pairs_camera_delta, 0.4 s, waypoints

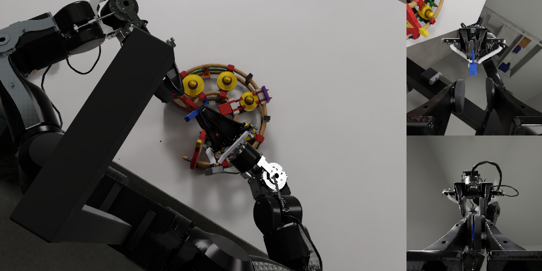R -3 -48 976, -71 -66 -25, -55 29 79, 3. L -60 -83 946, 57 82 9, 55 -29 -79, 32. Camera 1193, 0 -21 -98

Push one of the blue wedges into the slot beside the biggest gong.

R: position x=+2 y=-1 z=+0 rotation rx=+0.1 ry=+0.0 rz=+0.2 grip=-3 | L: position x=+15 y=+23 z=+6 rotation rx=+0.1 ry=+0.0 rz=-0.4 grip=+1
